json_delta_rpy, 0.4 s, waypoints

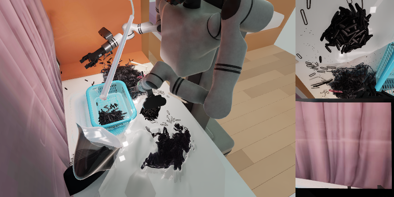R 417 -338 132, 92 23 -30, 24 -97 0, 62. L 214 -47 98, 0 -66 -76, 100 -5 5, 4. Camera 432 568 707, -29 -63 -72, -91 41 1

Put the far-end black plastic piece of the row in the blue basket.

{"left": {"position": {"x": 98.0, "y": -15.8, "z": -18.4}, "rotation": {"roll": -2.3, "pitch": -3.2, "yaw": 8.6}, "grip": 0.00}}
